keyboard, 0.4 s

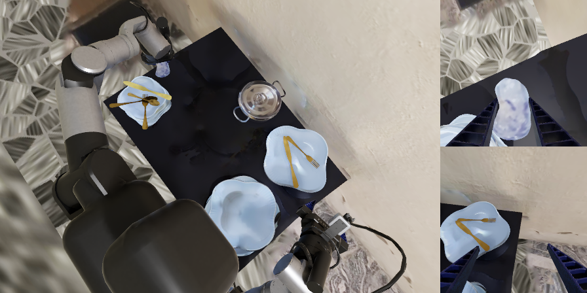R 338 880 9, 54 59 61, 73 4 -68, 103. L -244 1011 621, -10 94 32, 97 2 24, 49. Camera 1098, 0 97 25, 100 0 0

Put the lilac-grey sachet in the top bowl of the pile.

L> a13 r30 s34 k1 q8 j1 x4
